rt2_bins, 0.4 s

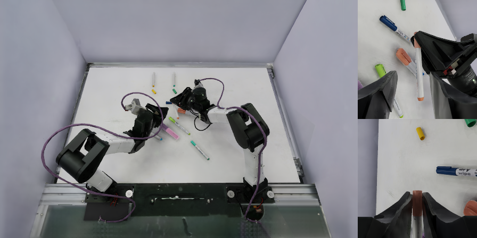R 448 29 82, 67 64 -36, 7 -54 -84, 11. L 359 85 111, 92 -24 -31, 15 -50 85, 46. Camera -164 13 954, 50 -1 -87, 0 -100 1

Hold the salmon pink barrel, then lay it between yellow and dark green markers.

0 128 128 124 128 128 129 255 129 124 125 129 128 129 125
